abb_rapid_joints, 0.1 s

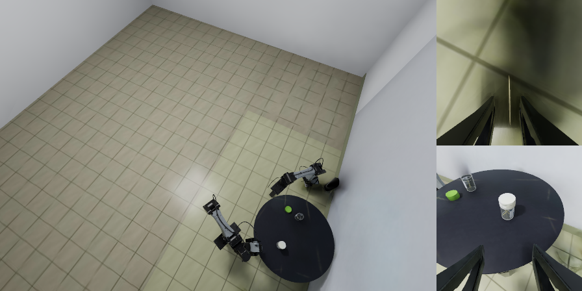R joints -4 33 19 -29 -48 -35, 195 -199 528, 54 70 -46, 79 -61 1, 60. L joints 69 187 88 36 9 19, 169 684 14, 31 36 -88, 75 -66 -1, 32. Camera 40 -434 2056, -36 30 -88, 65 76 0
T_ROB_R: MoveAbsJ [-4.0,32.9,18.6,-29.0,-47.8,-35.1], vmax, fine, tool0;
T_ROB_R: g_MoveTo 60.1;
T_ROB_L: MoveAbsJ [69.3,187.4,88.3,35.7,9.4,18.6], vmax, fine, tool0;
T_ROB_L: g_MoveTo 32.4;

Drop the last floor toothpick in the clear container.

T_ROB_R: g_MoveTo 60.5;
T_ROB_L: MoveAbsJ [69.3,187.7,88.5,35.5,9.3,18.6], vmax, fine, tool0;
T_ROB_L: g_MoveTo 32.6;
